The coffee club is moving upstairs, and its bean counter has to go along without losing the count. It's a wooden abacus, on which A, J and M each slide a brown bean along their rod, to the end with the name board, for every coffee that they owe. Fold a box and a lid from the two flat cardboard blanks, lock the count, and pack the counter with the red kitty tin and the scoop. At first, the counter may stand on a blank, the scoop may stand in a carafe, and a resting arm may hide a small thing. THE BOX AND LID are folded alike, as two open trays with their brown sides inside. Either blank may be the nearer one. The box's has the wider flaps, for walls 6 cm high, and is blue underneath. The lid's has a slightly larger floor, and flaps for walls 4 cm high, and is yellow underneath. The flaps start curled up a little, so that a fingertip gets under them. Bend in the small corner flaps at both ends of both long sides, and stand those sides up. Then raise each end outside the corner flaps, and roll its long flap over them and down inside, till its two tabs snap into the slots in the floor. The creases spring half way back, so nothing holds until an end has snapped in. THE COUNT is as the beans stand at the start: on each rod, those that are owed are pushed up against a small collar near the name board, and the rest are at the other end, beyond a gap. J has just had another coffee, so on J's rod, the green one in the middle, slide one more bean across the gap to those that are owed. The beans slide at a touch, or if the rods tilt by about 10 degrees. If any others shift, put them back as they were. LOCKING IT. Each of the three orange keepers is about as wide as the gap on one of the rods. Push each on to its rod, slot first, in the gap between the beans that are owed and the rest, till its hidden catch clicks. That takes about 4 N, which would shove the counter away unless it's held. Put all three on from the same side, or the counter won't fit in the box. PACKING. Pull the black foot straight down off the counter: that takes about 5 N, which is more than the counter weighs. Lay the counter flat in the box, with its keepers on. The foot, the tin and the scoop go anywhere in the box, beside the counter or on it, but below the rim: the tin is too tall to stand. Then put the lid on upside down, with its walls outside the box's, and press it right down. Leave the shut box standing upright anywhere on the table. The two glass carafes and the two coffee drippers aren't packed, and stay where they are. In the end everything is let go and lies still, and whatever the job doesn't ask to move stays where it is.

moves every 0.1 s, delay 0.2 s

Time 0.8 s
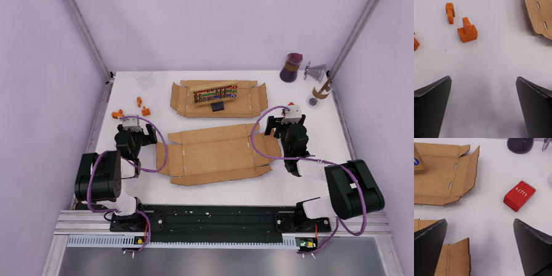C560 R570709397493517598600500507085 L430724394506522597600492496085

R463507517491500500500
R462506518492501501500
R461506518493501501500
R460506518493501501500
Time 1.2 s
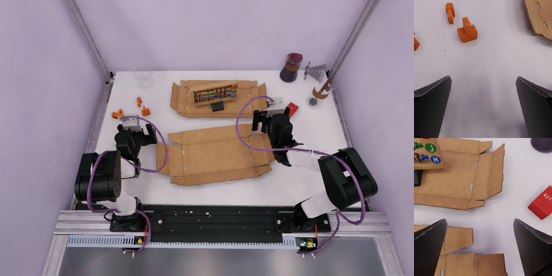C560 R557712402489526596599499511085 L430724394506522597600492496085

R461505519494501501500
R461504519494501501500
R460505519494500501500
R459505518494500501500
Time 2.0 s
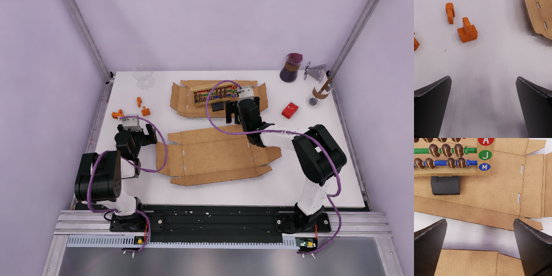C560 R530717414483538591598501519085 L430724394506522597600492496085

R476508512495501500500
R482509511496502500500
R486509511
R486509513
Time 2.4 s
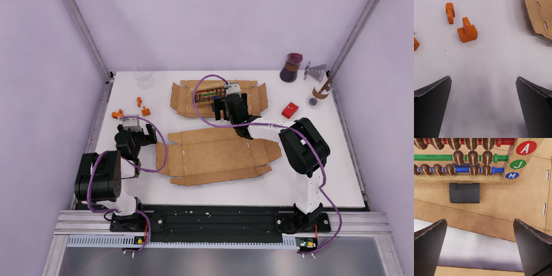C560 R521721418481543588598501521085 L430724394506522597600492496085

R488508511499502501500
R489505509
R490501509
R491497507
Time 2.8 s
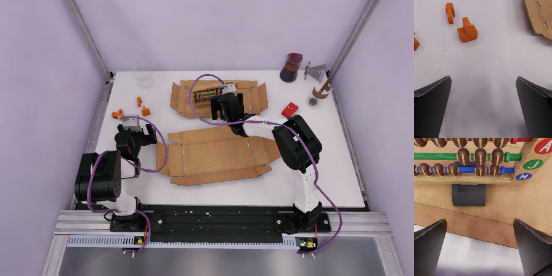C560 R519726421482546587598501520085 L430724394506522597600492496085

R492498507
R492499507
R491500508
R490500508501501502500
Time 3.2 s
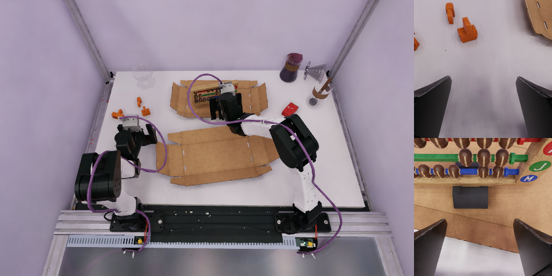C560 R518727423481546587598501520085 L430724394506522597600492496085

R492498506
R493495505
R494493504
R494493504
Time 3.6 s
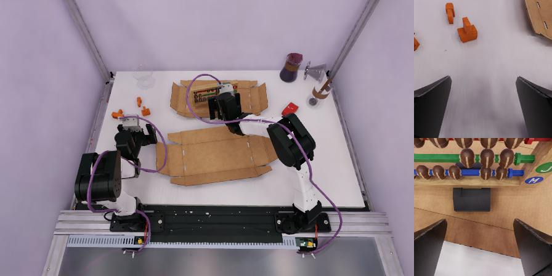C560 R517728424482546587598501520085 L430724394506522597600492496085

R494493504
R495494503
R496498501
R498501499
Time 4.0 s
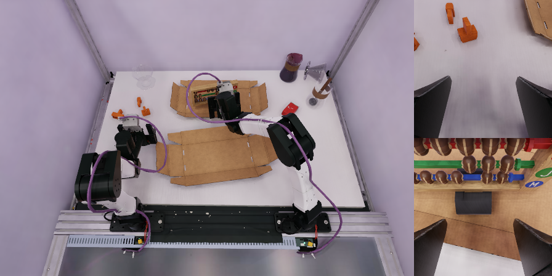C560 R516726425481545587598503520085 L430724394506522597600492496085

R500502499
hold
hold
hold
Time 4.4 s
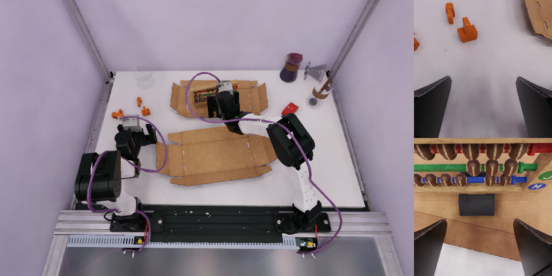C560 R515726425481545587598503520085 L430724394506522597600492496085

R497508507
R494513512
R493514514500500499500
R495514513
R497509512
R497504513
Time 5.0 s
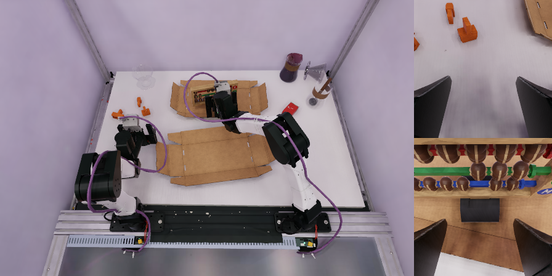C560 R513731428481546587598503520085 L430724394506522597600492496085

R499503512
R501503511
R502504510
R502504510
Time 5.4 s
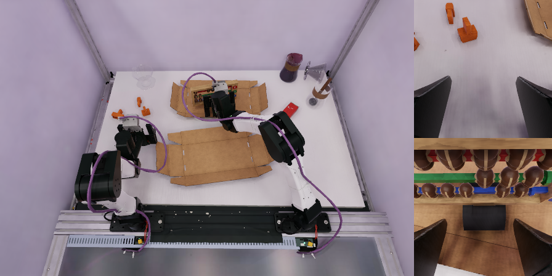C560 R511733430481545587598503520085 L430724394506522597600492496085

R502505510
R503505509
R503503506
R505502504
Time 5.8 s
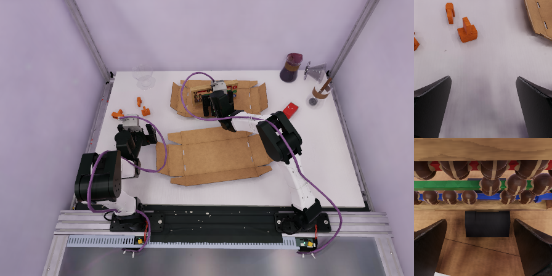C560 R509734432481545587598503520085 L430724394506522597600492496085

R505501504
R505500504
R505500504
R505500504
R505501504
R504500503
R504501503
R504501503
R504501503
R504501503
R504501503
R504501503
R503501502
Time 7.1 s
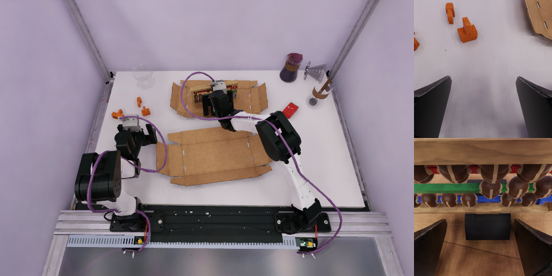C560 R510734433481545587598503520085 L430724394506522597600492496085

hold
hold
hold
hold
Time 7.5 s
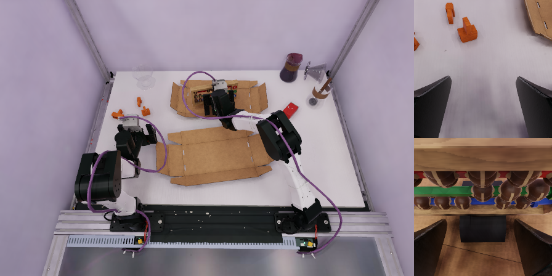C560 R511735434481545587598503520085 L430724394506522597600492496085

R501499500500500500488
R503498500500500500488
R503498501500500500474
R503498500500500500482
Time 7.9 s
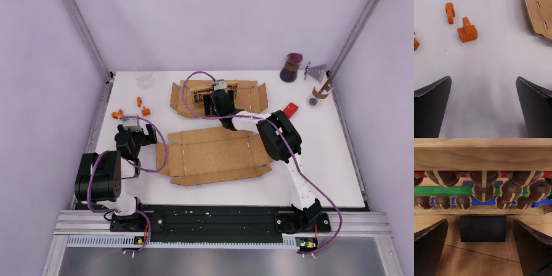C560 R511735434480545587598503521074 L430724394506522597600492496085

R503498500500500500465
R501498499500500501477
R501497499500500500479
R501497499500500500479
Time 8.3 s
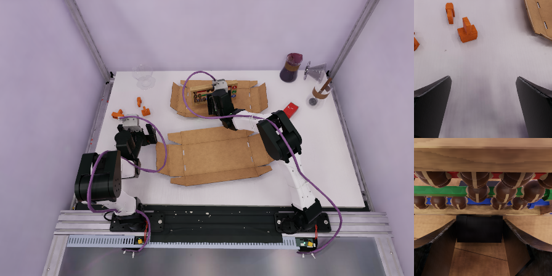C560 R511735434480545587598502521056 L430724394506522597600492496085

R501497499500500500479
R501497499
R500497499
R500497499
R501497499
R501497499
R501497499
R500498499
R501498499
R501497499
R501497499
R500497499
R500496499
R501494499
R501491499
R502481498
R502471497
R504458497500501500490
R505445496
R504434498503502502490
R503424501505503504490
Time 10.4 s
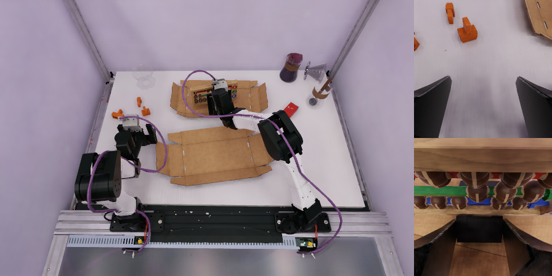C560 R512734432482550585598500521056 L430724394506522597600492496085

R499427506509503506490
R498428509511503507490
R498433509511503508490
R499441509511504507490
